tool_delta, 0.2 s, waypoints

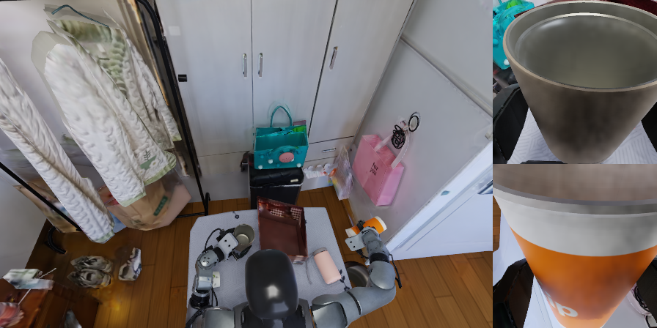R 487 992 456, 33 77 55, -47 -37 80, 72. L -20 907 388, 72 30 63, 61 17 -78, 75. Camera 1063, -1 77 63, 100 1 0

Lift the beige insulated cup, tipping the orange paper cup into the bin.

R475435512509482480498 L500500500499500500496
